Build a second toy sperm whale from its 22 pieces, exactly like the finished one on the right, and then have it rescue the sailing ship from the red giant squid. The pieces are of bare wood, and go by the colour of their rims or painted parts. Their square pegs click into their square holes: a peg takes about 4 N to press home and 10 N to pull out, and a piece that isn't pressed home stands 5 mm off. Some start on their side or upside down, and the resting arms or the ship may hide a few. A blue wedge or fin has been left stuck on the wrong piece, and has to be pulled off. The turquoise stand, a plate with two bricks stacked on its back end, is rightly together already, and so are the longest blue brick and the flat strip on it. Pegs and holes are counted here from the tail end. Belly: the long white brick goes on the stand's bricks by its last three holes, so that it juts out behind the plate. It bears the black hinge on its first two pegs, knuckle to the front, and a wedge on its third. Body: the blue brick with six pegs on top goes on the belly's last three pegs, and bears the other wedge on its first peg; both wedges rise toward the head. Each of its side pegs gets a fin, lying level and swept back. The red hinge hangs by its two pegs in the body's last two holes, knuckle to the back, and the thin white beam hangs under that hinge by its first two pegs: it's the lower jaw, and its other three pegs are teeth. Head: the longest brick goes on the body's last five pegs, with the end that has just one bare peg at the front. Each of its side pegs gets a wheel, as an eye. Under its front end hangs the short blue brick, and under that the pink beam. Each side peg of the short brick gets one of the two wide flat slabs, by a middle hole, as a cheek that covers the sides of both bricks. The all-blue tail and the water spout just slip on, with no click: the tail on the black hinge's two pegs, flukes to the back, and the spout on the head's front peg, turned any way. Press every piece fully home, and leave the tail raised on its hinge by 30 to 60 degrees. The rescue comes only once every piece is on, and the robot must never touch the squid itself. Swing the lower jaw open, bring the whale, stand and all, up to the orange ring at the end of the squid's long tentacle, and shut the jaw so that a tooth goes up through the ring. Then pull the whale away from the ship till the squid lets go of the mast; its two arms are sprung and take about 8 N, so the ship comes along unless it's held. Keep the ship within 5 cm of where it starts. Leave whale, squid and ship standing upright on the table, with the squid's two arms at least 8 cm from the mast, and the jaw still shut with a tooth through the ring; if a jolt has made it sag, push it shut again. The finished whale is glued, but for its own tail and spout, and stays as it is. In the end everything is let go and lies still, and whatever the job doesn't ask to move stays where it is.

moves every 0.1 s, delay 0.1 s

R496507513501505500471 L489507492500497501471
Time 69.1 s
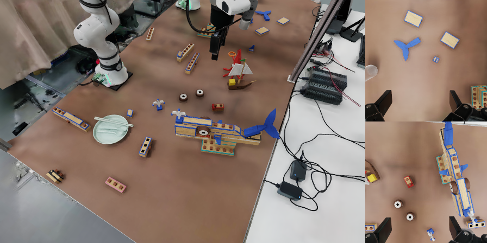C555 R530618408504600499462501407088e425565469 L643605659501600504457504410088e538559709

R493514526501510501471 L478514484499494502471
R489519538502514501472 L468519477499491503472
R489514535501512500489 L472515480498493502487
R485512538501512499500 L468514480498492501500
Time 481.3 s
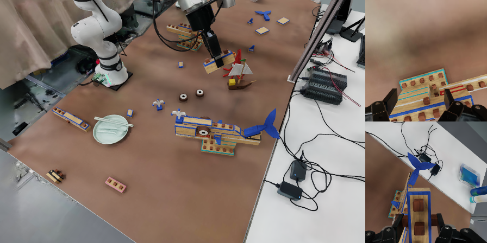C555 R526607382543583463506457410054e404556479 L520678593498600501573502432074e516558700

R500502500
R500502500
R500502500
R500502500
R500502500
R500502500
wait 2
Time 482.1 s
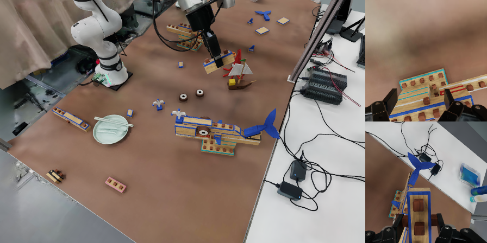C555 R526608382542583463506457410054e404556479 L520678593498600501573502432074e516558700

hold
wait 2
R490514485502502502490e503501493
R461551447506509506490e510506476
R413605401513518511490e516514451
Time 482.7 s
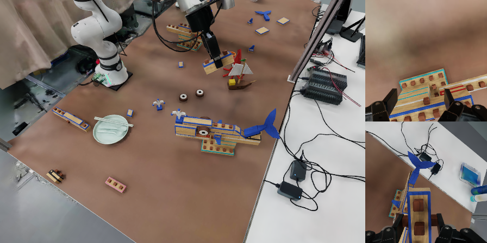C555 R520614376538585464503460409054e405557475 L520678593498600501573502432074e516558700

R424595410512516510490e516513453
R451569437508510506490e514512462
R423595428512514508490e512519447
R368634420519521511490e504530429
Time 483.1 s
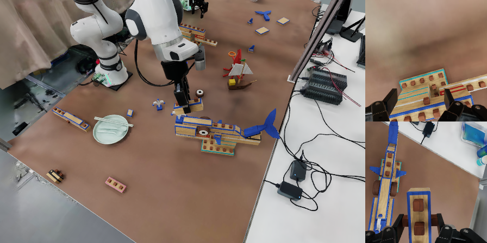C555 R498639354525591468492469405054e406560465 L520678593498600501573502432074e516558700

R381616432517519509490e502527438
R417583451511512506490e501522453
R398599463515514506490e495530445
R368617479519519506490e485537440
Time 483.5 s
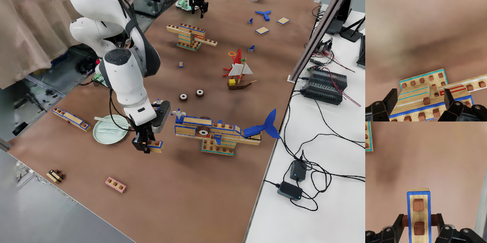C555 R457676335508598482473485405054e405568447 L520678593498600501573502432074e516558700

R386597484516516505490e485531450
R424567488511510502490e489524463
R432564498511509501490e488526466
R449550504509508500490e490521474
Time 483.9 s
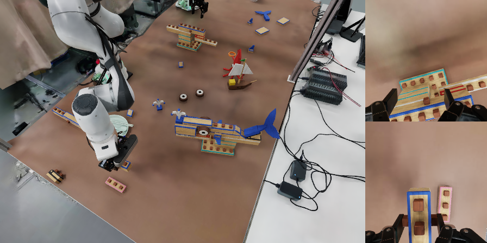C555 R424701333500600495459495409054e400574437 L520678593498600501573502432074e516558700

R462536503507506500490e493516481
R479523500505503499490
R497510497
R507502495
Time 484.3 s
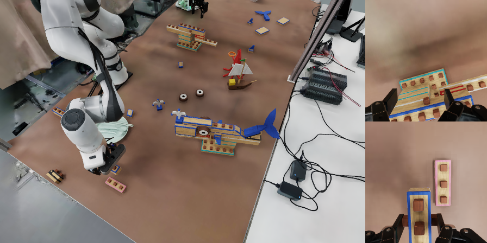C555 R415708335499600499454499411054e399577434 L520678593498600501573502432074e516558700

R508500495
R508501496
R507502497
R505503497
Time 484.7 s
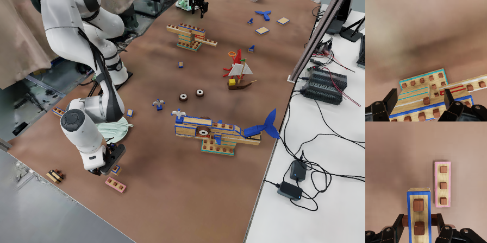C555 R417707334500600500455500411054e399577433 L520678593498600501573502432074e516558700

R501504497
R499503498
R497502499
R498500500
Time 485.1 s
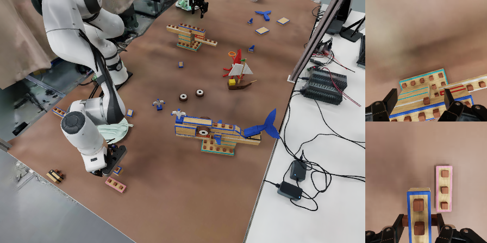C555 R417709333501600500455501410054e399578432 L520678593498600501573502432074e516558700

hold
R500498501
R500498501
R500499502
R500499502
R500499502
R500499502
R499499502
R499499502
R499499502
R500499502
R500499502
R500499502
R500499502
R503500489
R505500477
R505501477
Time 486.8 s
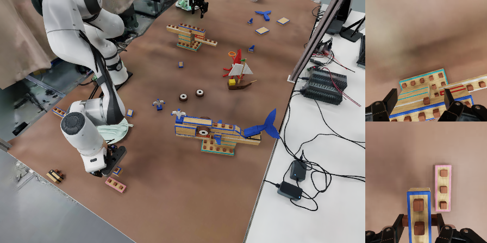C555 R417707332500600500456500410054e400579431 L520678593498600501573502432074e516558700

R507504469500501500490
R507509467
R507511466
R506512469
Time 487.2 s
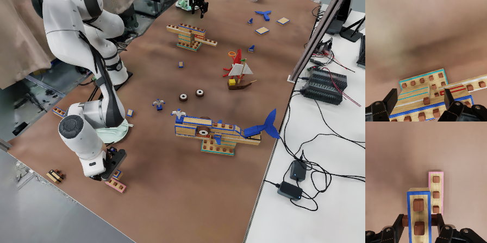C555 R419706327501600500456501410054e400581429 L520678593498600501573502432074e516558700

R505514473
R504516477500502500490
R504515481
R503516485
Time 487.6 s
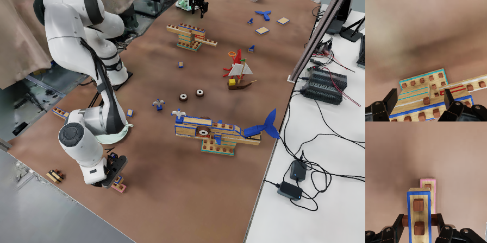C555 R420709322501600500456501410054e401586426 L520678593498600501573502432074e516558700

R502516487
R501514489
R501514490
R501515490
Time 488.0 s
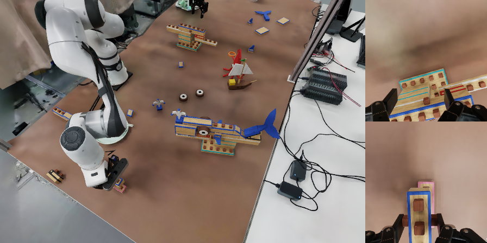C555 R420711322501600501456501410054e401587425 L520678593498600501573502432074e516558700

R501513490
R501511489
R501509488
R501508488
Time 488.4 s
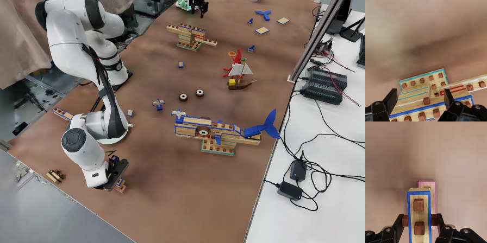C555 R420712322501600502456502410054e401588424 L520678593498600501573502432074e516558700

R501508489
R501508489
R501508490
R501507492
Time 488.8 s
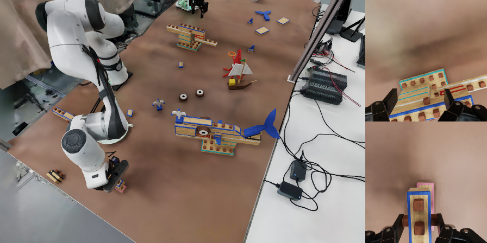C555 R420713320501600501455501411054e401589423 L520678593498600501573502432074e516558700

R500504495
R500501497
hold
R499497501
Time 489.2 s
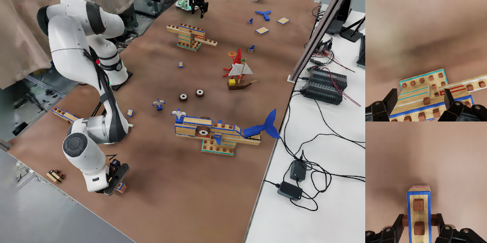C555 R421715318501600500454501411054e401591422 L520678593498600501573502432074e516558700

R499497502
R499498503
R499498503
R499498503
R499498503
R499498503
R499498503
R499498503
R499498503
R499498503
R499499503
R499499503
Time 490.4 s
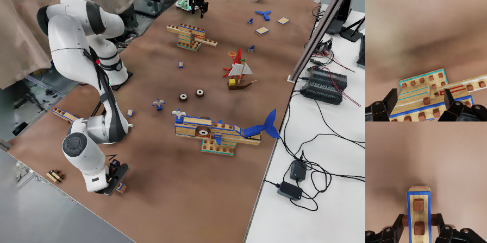C555 R421714318501600500454500411054e401591422 L520678593498600501573502432074e516558700

R499500503
R499500502
hold
hold
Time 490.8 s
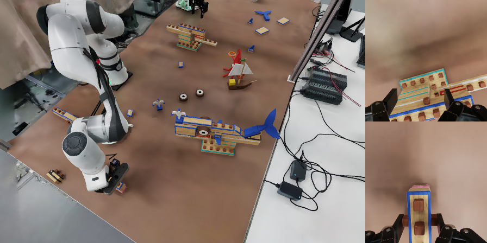C555 R420714319501600501454501411054e401591422 L520678593498600501573502432074e516558700

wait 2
R500503500
R499506500
R499508501
R499507500
R499506498
R500504497
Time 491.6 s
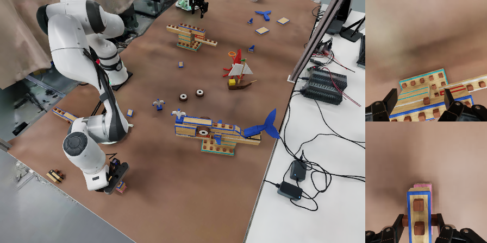C555 R420715320501600501454501411054e401590422 L520678593498600501573502432074e516558700

R500503496
R500503496
R500503496
R500503497
R500504497
R500504498
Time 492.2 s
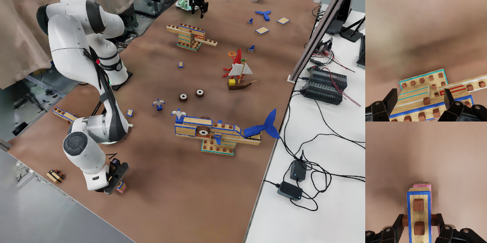C555 R420715320501600500454501411054e401591422 L520678593498600501573502432074e516558700

R500503498
R500503498
R500503498
R500503498
R500503498
R500503498
R500503498
R500503498
R500503498
R501502498
R501502498499501500490
R502502497
R502502497
R502502498
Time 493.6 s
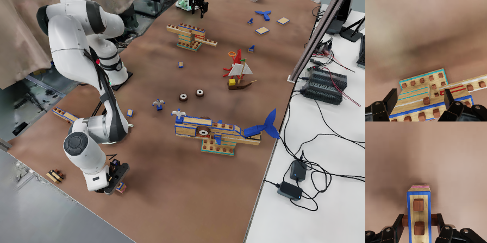C555 R420717319501600500454500411054e401591422 L520678593498600501573502432074e516558700

R502497496
R503497497
R503497498
R502497499
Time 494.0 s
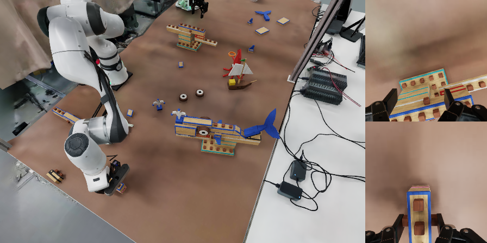C555 R420717318501600499454500411054e402592422 L520678593498600501573502432074e516558700

R502497499
R502497499
R502497500
R502497500
R502497501
R501497501
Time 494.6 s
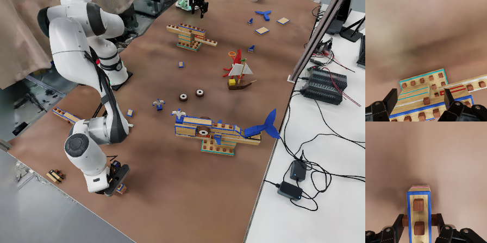C555 R421717318501600499453499412054e402592421 L520678593498600501573502432074e516558700

R501497501
R500497501
R499498501
R499498501
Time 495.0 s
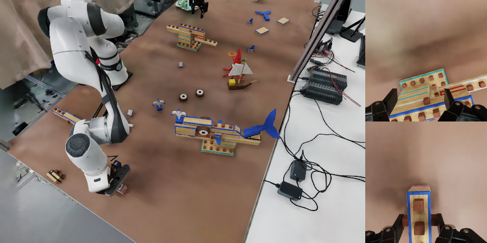C555 R421717318500600499453499412054e402592421 L520678593498600501573502432074e516558700

R498502500
R498506499
R498509501
R498511502501500500490
R498514505
R498516507502500500490
R497519508
R497522510503500500490
R497525512503500500490
R497527514504500500490
R497527514504500500490
R496529515504500500490
R496531517504500500490
R496532517504500500490
R496534519505500500490
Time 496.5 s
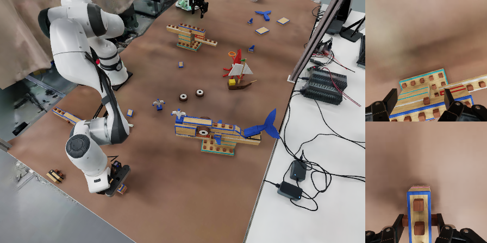C555 R421718318500600500453500412054e402593421 L520678593498600501573502432074e516558700

R495535520505500500490
R495534519505500500490
R495534519505500500490
R495534519505500500490
R495534519505500500490
R495534519505500500490
R495534519505500500490
R495534519505500500490
R495534519505500500490
R495534519505500500490
R498517510502500500490
R500500500500500500490
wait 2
R500500500500500500520
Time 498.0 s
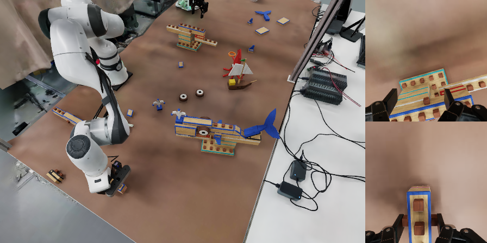C555 R421718318500600500453500412054e402593421 L520678593498600501573502432074e516558700

R500500500500500500520
R500500500500500500520
R500500500500500500514
hold
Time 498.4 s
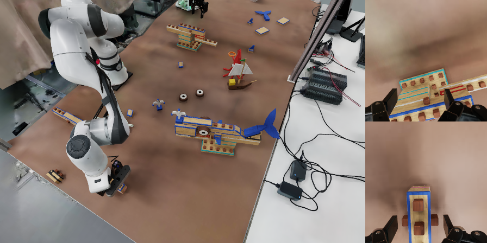C555 R421718318500600500453500412074e402593421 L520678593498600501573502432074e516558700

hold
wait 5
R500478500
R499455501
R493436510
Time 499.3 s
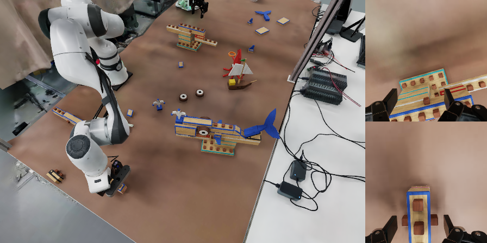C555 R421714317500600500453500412074e402590423 L520678593498600501573502432074e516558700

R486424521
R477425537
R470432551
R468448558501499499486
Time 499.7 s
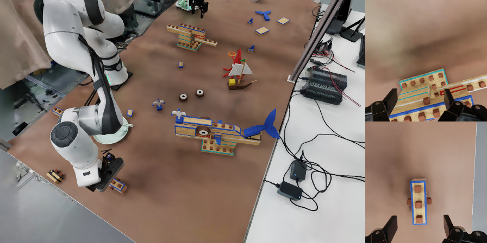C555 R416693322499600500452499412074e399580431 L520678593498600501573502432074e516558700

R468461560501499499486
R470470558500498499486
R470482558
R471489557
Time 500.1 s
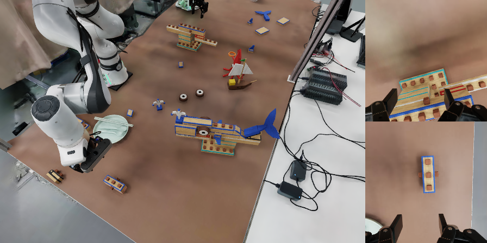C555 R406685334499600501451500413060e396570442 L520678593498600501573502432074e516558700

R470494556499498498500
R478497544498498498500
R478497543498498498500
R478497544498497498500
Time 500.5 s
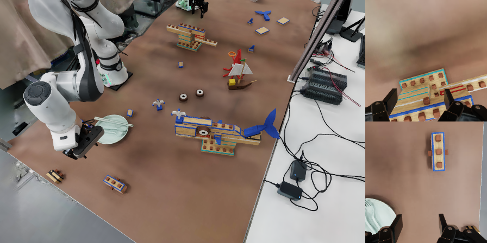C555 R399685345499600502451501413060e393564451 L520678593498600501573502432074e516558700

R475496548498497498500
R480496540497498498500
R479495542497498498500
R478495544497498498500
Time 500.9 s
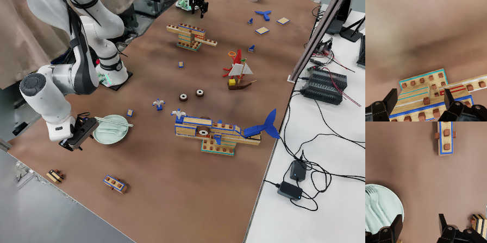C555 R392685353499600502450502413060e391561457 L520678593498600501573502432074e516558700

R475495548497498499500
R480495540497498499500
R479495542497497499500
R478495544497497499500
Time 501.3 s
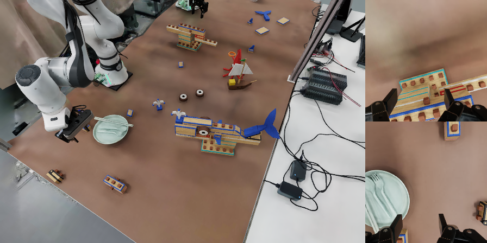C555 R385685363499600503450502413060e389558465 L520678593498600501573502432074e516558700

R474496548497497499500
R479496540497497499500
R478495541496497500500
R477495543496497500500
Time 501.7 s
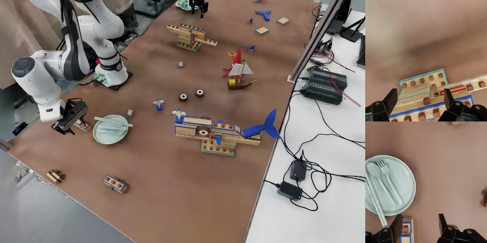C555 R379685372500600503450503414060e388556472 L520678593498600501573502432074e516558700

R474496547497497500500
R479496540497497500500
R479501540496497501500
R479506541496497501500
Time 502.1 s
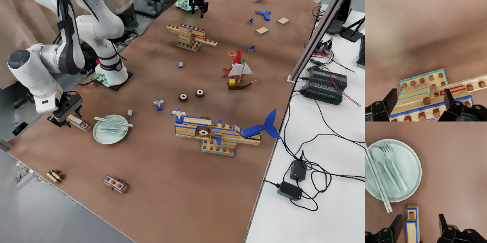C555 R372685381501600503449503414060e387555479 L520678593498600501573502432074e516558700

R478511543496497501500
R482509537497497500500
R485510532497497500500
R488510527496497500500
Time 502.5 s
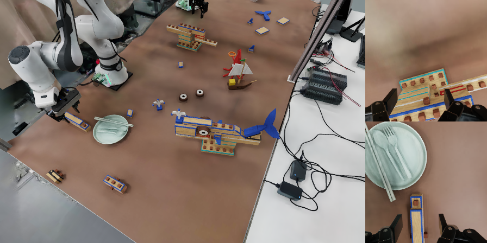C555 R365689390501600503449503414060e386555483 L520678593498600501573502432074e516558700

R490510524496497501500
R491510523496497501500
R493507521497497501500
R494505518497497500500
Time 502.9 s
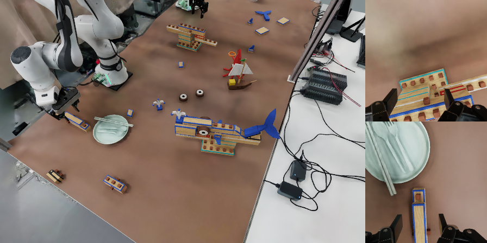C555 R363692394500600503449503414060e385555484 L520678593498600501573502432074e516558700

R495503516497497500500
R495503515497497501500
R495504515496497501500
R495504515496497501500
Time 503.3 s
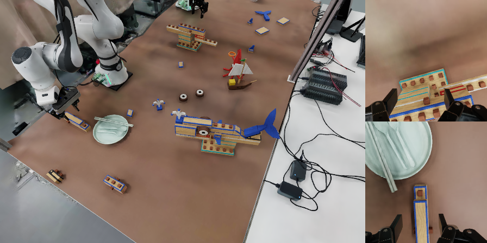C555 R361694396500600503449503414060e385555484 L520678593498600501573502432074e516558700

R496503514497497500500
R498500512497497500500
R499499510497496500500
R500498509497497501500
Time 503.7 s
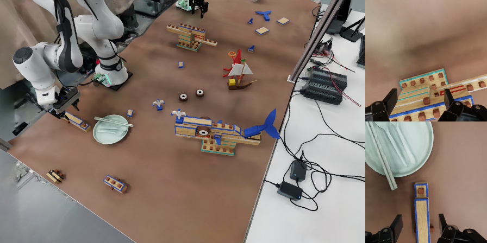C555 R360695397500600503449503414060e385555484 L520678593498600501573502432074e516558700

R500498509497497501500
R500498509497497501500
R501498508497497500500
R501497507498498500500
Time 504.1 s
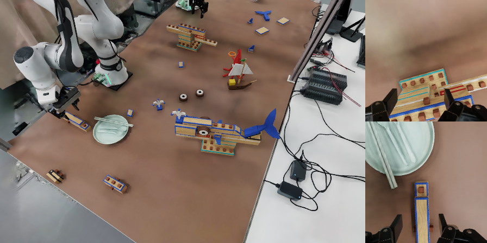C555 R360696398500600501451501413060e385555486 L520678593498600501573502432074e516558700

R502496504
R501497501
R501499499
hold
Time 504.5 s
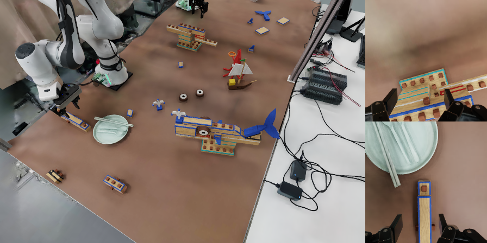C555 R360694399500600500452500412060e385554489 L520678593498600501573502432074e516558700

R499502499
R499502499
R499502499
R499502499
R499502499
R499502499
R499502499
R499502499
R499502499
R499502499
R499501498
R499500498
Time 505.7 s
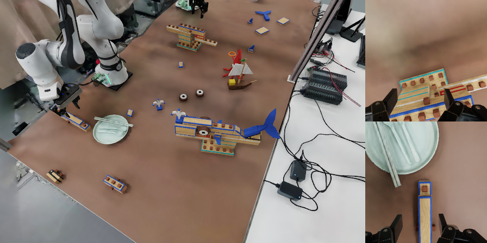C555 R360695400500600500452500412060e385554488 L520678593498600501573502432074e516558700

R499500497
hold
hold
hold
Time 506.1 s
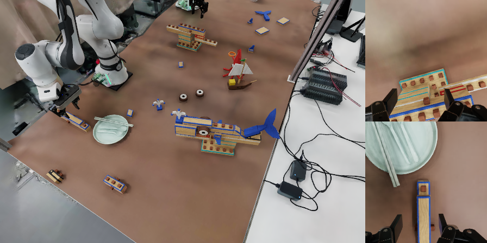C555 R360695399500600500452500413060e385554487 L520678593498600501573502432074e516558700

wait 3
R501514500
R501529499
R501543497
R502541497
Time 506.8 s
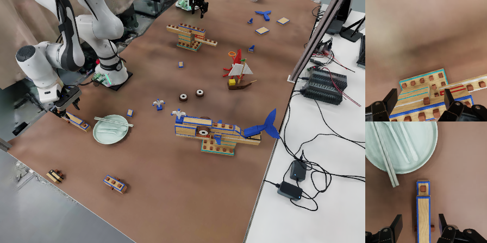C555 R359701399499600501451500413060e384555481 L520678593498600501573502432074e516558700

R504543498
R505539498
R504534497
R503523497
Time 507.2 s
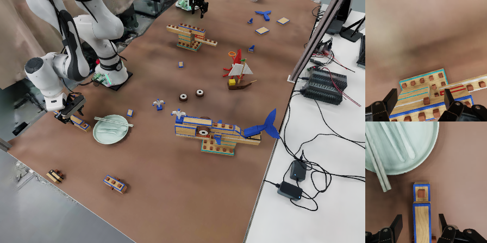C555 R360712399499600502450502413060e384557470 L520678593498600501573502432074e516558700

R503519497
R503516496
R503515495497499499500
R502514495
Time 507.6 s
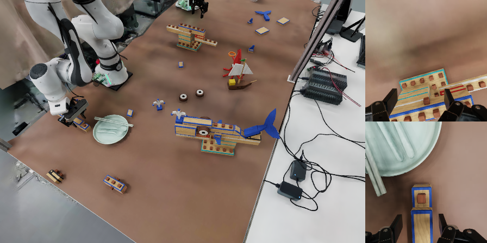C555 R360717399500600502450502413060e383559464 L520678593498600501573502432074e516558700

R501511496
R501510496
R501510497
R501510497
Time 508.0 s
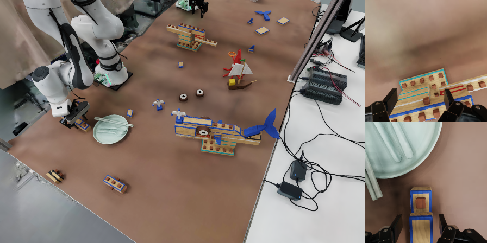C555 R360719399500600502450502413060e383560460 L520678593498600501573502432074e516558700

R500509497
R499508497
R499505497
R498503497
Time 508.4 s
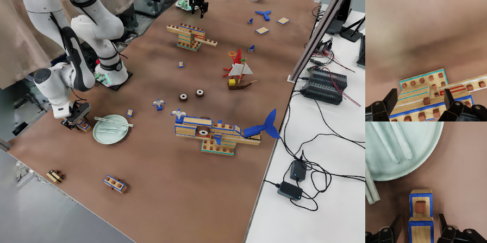C555 R361721399500600502450502413060e383561458 L520678593498600501573502432074e516558700

R498501498
R498500498
R498500498
hold
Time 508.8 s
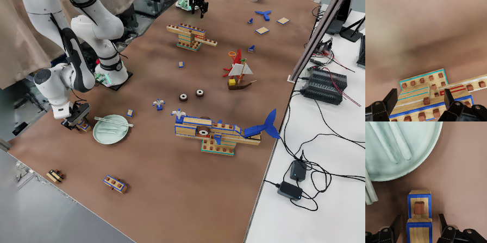C555 R360722398500600501451501413060e383561458 L520678593498600501573502432074e516558700

hold
R501501502
R501501502
R501500502
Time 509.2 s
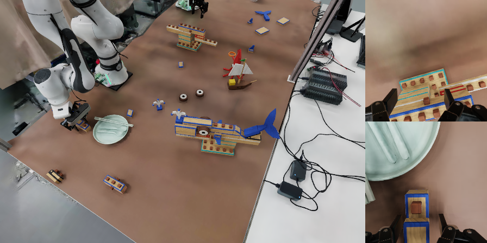C555 R360722398500600500451500413060e383561457 L520678593498600501573502432074e516558700

R501500502
R501499502
R501499502
hold
